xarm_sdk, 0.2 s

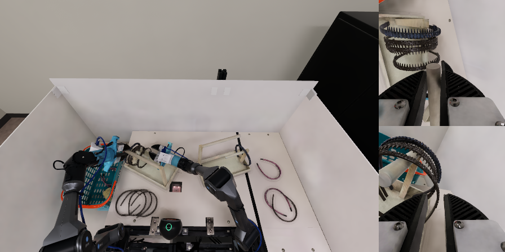R 410 176 123, 47 87 -13, 79 -35 50, 21. L 334 274 242, 63 -31 -72, 64 -31 70, 17. Camera -61 -38 923, 64 0 -77, 1 -100 1
right.set_servo_cartesian([409.8, 176.2, 122.6, 104.7, -58.9, 139.3])
right.set_gripper_position(193)
left.set_servo_cartesian([333.8, 273.8, 242.4, 135.7, 0.3, 63.9])
left.set_gripper_position(154)

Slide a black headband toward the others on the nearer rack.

right.set_servo_cartesian([412.7, 180.5, 125.6, 104.1, -58.9, 139.8])
right.set_gripper_position(191)
left.set_servo_cartesian([333.8, 273.7, 242.4, 135.6, 0.4, 63.9])
left.set_gripper_position(0)
